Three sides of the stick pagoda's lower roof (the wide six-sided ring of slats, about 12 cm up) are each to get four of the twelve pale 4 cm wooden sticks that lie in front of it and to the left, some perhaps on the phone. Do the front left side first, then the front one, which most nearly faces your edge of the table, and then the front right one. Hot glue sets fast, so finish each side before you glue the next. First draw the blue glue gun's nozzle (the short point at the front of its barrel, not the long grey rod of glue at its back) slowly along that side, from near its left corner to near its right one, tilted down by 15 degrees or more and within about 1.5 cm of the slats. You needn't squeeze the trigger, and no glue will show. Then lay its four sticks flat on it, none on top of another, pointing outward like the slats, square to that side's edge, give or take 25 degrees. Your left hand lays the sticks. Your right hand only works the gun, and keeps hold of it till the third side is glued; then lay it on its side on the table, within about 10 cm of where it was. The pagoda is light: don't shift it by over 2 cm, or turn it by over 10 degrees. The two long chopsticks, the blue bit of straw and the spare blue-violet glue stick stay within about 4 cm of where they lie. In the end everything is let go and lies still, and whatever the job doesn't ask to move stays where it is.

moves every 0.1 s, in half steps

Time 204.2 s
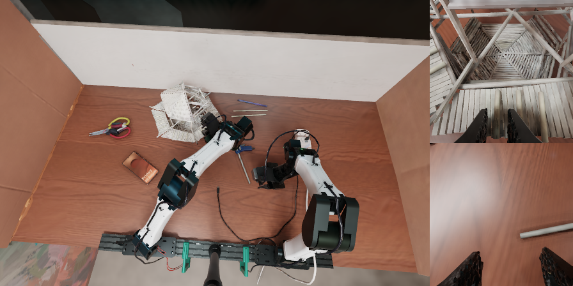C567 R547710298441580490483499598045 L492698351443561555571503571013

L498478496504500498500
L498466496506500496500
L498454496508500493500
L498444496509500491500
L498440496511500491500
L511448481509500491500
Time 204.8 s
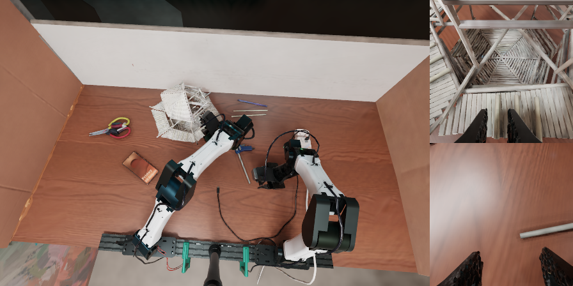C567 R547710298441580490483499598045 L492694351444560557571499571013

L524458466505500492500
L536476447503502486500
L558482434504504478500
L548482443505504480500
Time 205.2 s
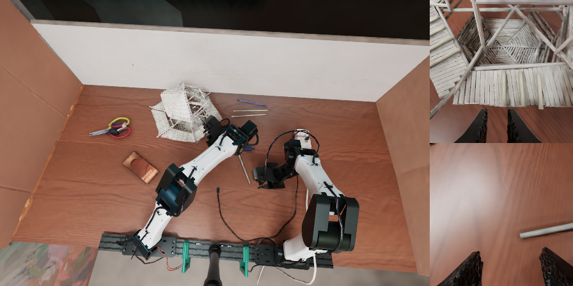C567 R547710298441580490483499598045 L497693344447563557572497570013

L530502442501500480500
L514524439497498482500
L508524447495498484500
L498526448493496486507
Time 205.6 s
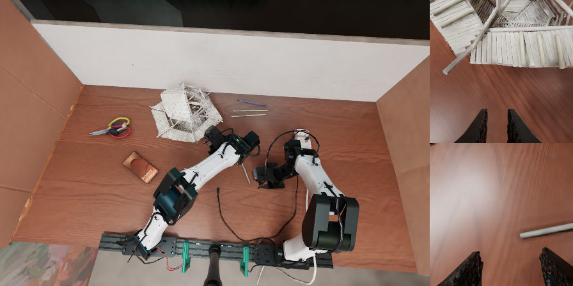C567 R547710298441580490483499598045 L498699336450567554571496570015

L482528447493492488507
L481520455495492490500
L471518460495490492500
L459520461498488494500
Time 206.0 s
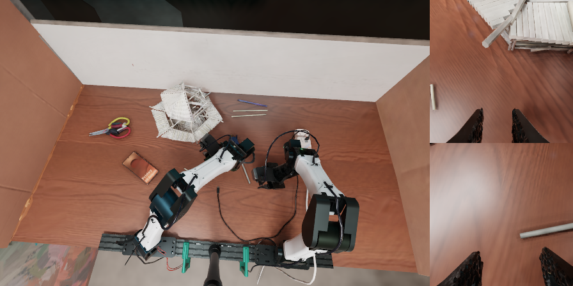C567 R547710298441580490483499598045 L493706329448571548568500573020

L462514467498488494500
L456516469502488500500
L446518470506488504500
L448512475506488506500
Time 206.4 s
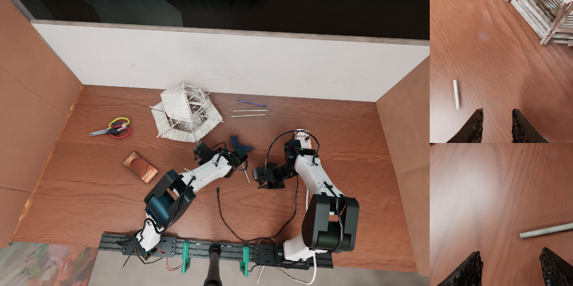C567 R547710298441580490483499598045 L487712323445571544565503576020

L452508473511492511500
L460506475517496513500
L462506471519498515500
L475496482519500511500
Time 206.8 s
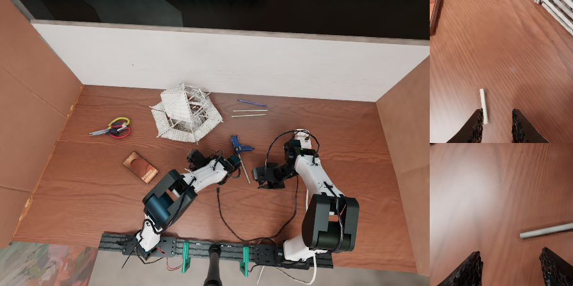C567 R547710298441580490483499598045 L478717318438565543562507578020

L489496489519502509500
L496496494516504505500
L498502494514506505500
L498504494510506505500
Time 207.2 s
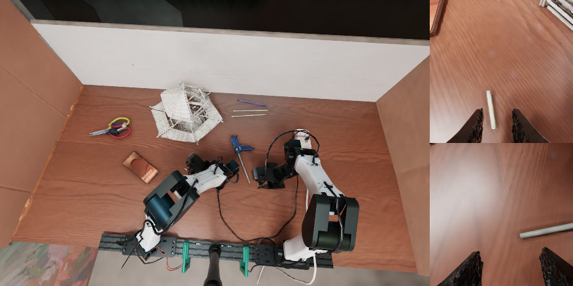C567 R547710298441580490483499598045 L476720317436560548563504578020

L498502494510506505500
L498504494509504507500
L497506492509504507500
L498508494509504507500
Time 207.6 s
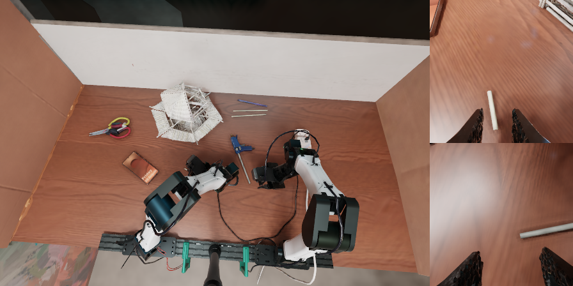C567 R547710298441580490483499598045 L476721316436558551563502577020

L495510492505504508500
L498508494502504506500
L500504494502504506500
L500504496502504506500
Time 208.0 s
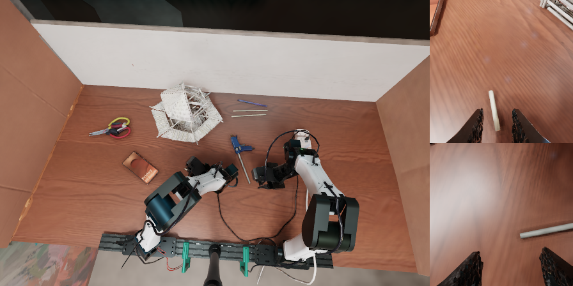C567 R547710298441580490483499598045 L475722316436557552564501577020

L500502496500504506500
L500502496500504506500
L500502496
L498502496
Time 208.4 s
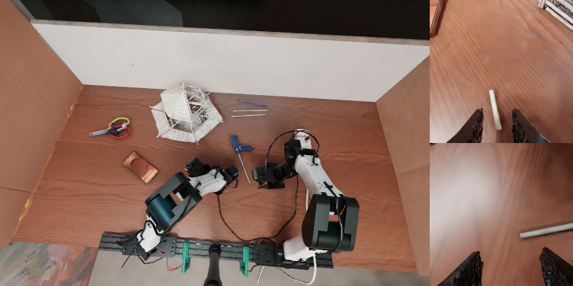C567 R547710298441580490483499598045 L475722315436556553565502576020

hold
hold
hold
hold
L498510502
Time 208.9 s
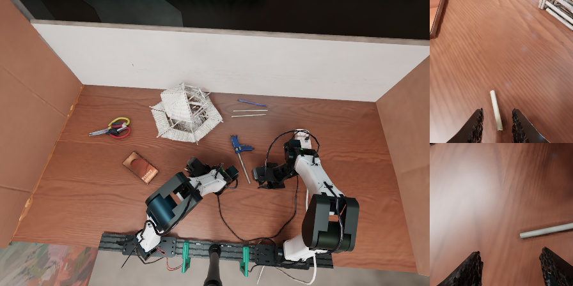C567 R547710298441580490483499598045 L475722315436555553565502576020

L494518504
L490526507
L486526507
L488520507
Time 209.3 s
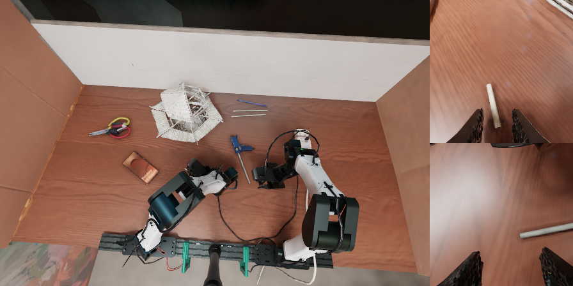C567 R547710298441580490483499598045 L475726316437555554566502575020

L490516505
L492508507
L490504507
L492500507
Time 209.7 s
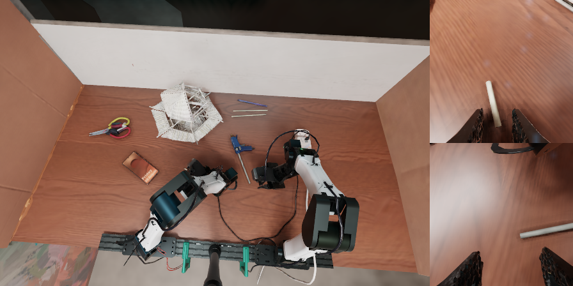C567 R547710298441580490483499598045 L475727316437555555567503575020

L492500505
L492500505
L492500505
L494500504500496498495
L498498504502496498495
L500498502502498498493
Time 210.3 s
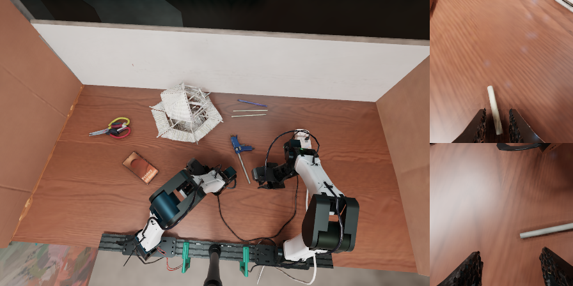C567 R547710298441580490483499598045 L474727316436555554566503575014

L502496502502498498494
L502496502502498498495
L504496502502498498495
L504496504502498498495
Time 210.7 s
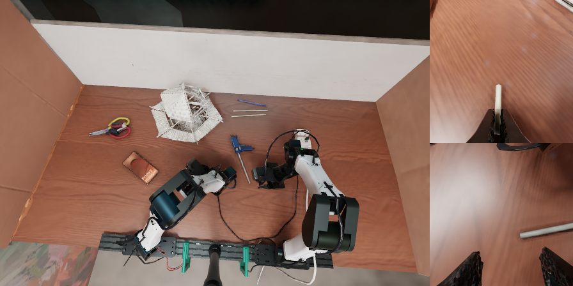C567 R547710298441580490483499598045 L474727316436555554565503576003

L504496504
L506488506504500494500
L511478509505500492500
L515466511509500487506
L519452515513500483500
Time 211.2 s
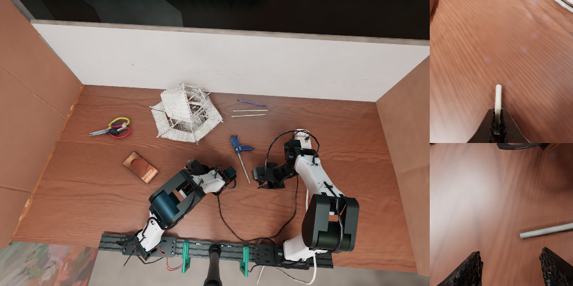C567 R547710298441580490483499598045 L474727316436555554565502576003

L521434519511500483500
L523426520505500484500
L543422535494502478500
L562422550488504469500
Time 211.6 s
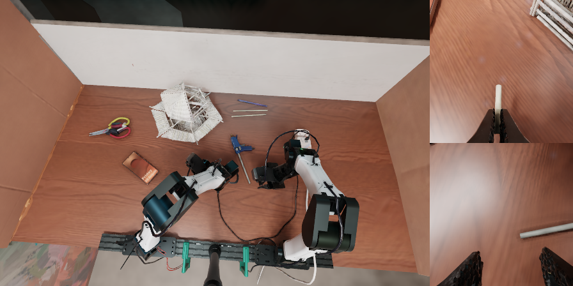C567 R547710298441580490483499598045 L476719319438557554564498576003

L582422553486510467500
L589424544486518471500
L593424536491524479500
L592424532495526488500
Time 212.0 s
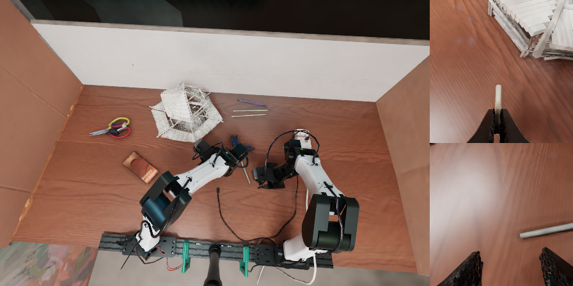C567 R547710298441580490483499598045 L489706329450568553567492573003

L573420539502522500500
L559424546507522512500
L523440549507514520500
L497450548508508524500
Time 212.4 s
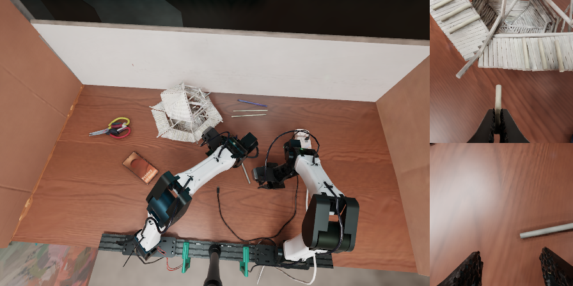C567 R547710298441580490483499598045 L497695336452565559573493568003

L485460545508504524500
L485468537507502518500
L482482531505500514500
L486492525503500510500
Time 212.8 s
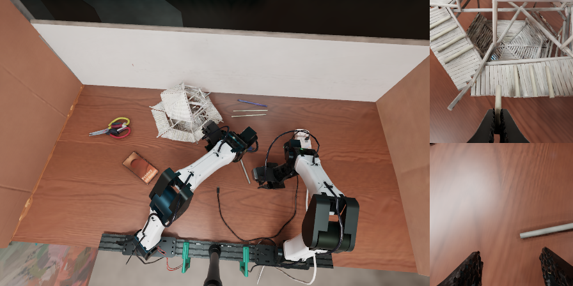C567 R547710298441580490483499598045 L494692341447560560573497568003

L487498521501500508500
L489500519501500508500
L493498519
L493498519502500504500
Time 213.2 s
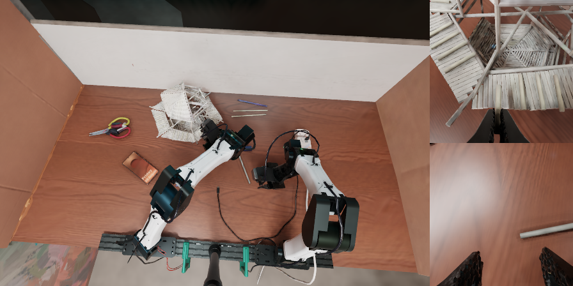C567 R547710298441580490483499598045 L492694343444559558572501569003

L493498519
L493498521502498504500
L499496516
L503494512
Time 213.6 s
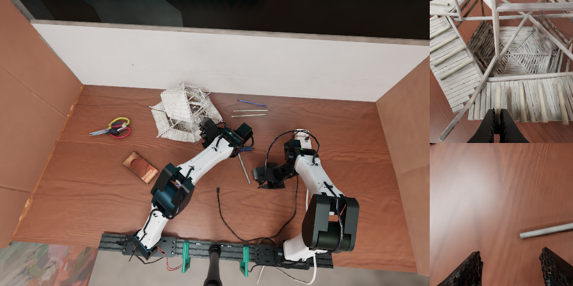C567 R547710298441580490483499598045 L490695345442558557571501570003

L503490508
L502488506
L504490506
L502490506
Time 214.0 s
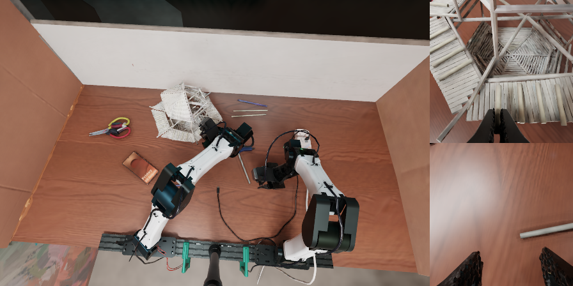C567 R547710298441580490483499598045 L490694345443558558571501570003

L502492504
L502496502
hold
hold
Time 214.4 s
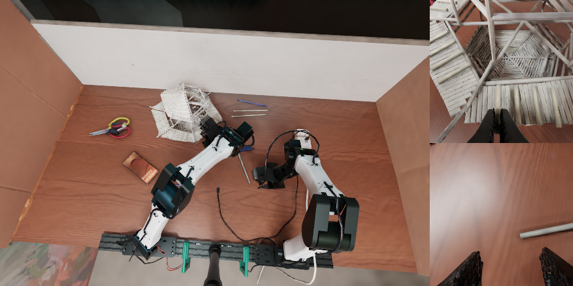C567 R547710298441580490483499598045 L491693346442557558572501570003

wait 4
L496504504
L491508509500498498500
L487510511
L485512511500496498500
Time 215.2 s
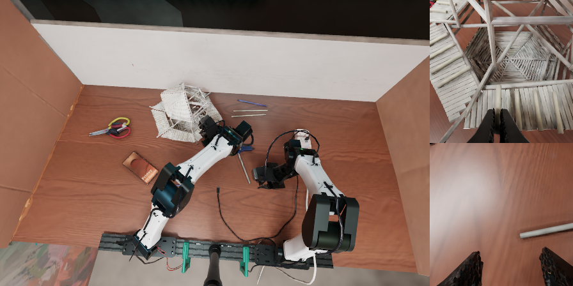C567 R547710298441580490483499598045 L489694347442557558571501570003

L488518507
L494522502496498500500
L496524498
L498522498
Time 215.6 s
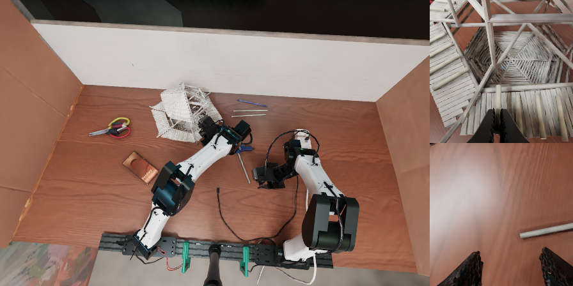C567 R547710298441580490483499598045 L489695348441557557571502571003

L498518498496498500500
L498516498
L498512500498498500514
L498506500500500498510
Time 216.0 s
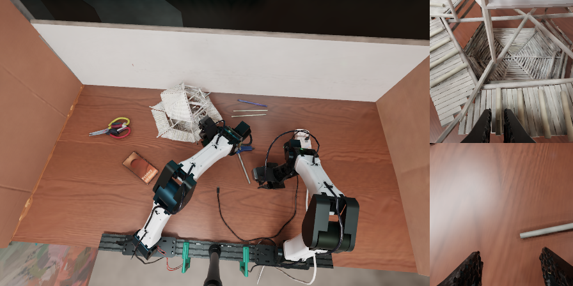C567 R547710298441580490483499598045 L489697348440557556571504571012

hold
hold
hold
hold
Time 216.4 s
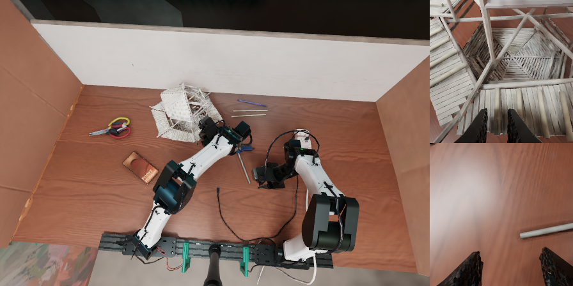C567 R547710298441580490483499598045 L489697348441557557571504571013

L496502496
L496500494
L498498496
L500494498
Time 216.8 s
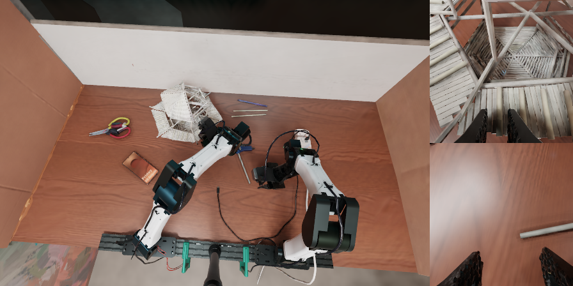C567 R547710298441580490483499598045 L488698348440557556571504571013

L500492498
L500492498
L500492498
L500482500504500498500
L500472500506500496500
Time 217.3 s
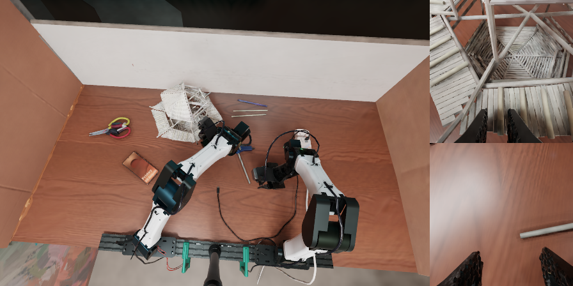C567 R547710298441580490483499598045 L488697347441558556571503571013

L500464500508500493500
L500458500508500493500
L500464500508500493500
L500468500506500496500
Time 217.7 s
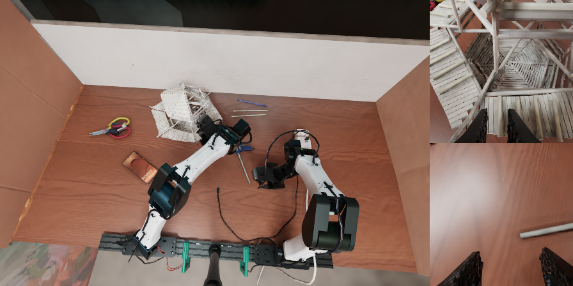C567 R547710298441580490483499598045 L488691347443558559571497571013

L509476491
L519482483
L532478472504504496500
L544470471507506491500
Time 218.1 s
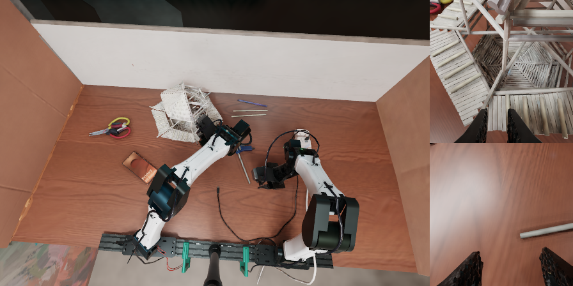C567 R547710298441580490483499598045 L489690345443558558571499571013

L546468469507508491500
L536474469506506494500
L526482472504504496500
L520490473502504496500
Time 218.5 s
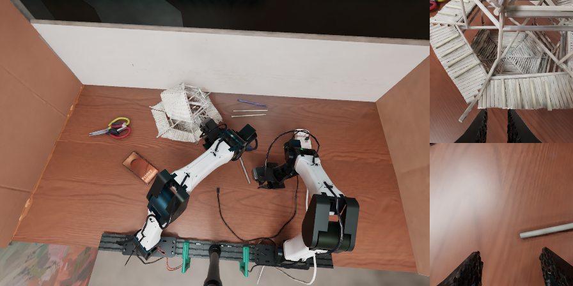C567 R547710298441580490483499598045 L493686341446558561573496568013

L518496473
L516498473500504498500
L514498475
L514500475498506500500
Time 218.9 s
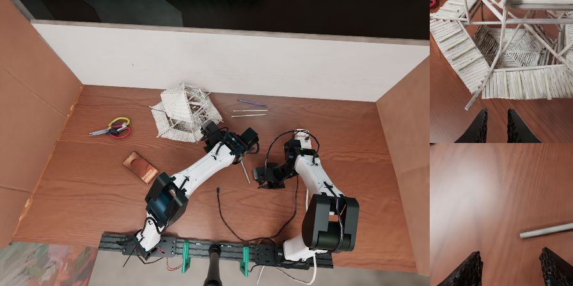C567 R547710298441580490483499598045 L494686338448559562574495567013

L514500477
L513498483
L513500487
L509500489
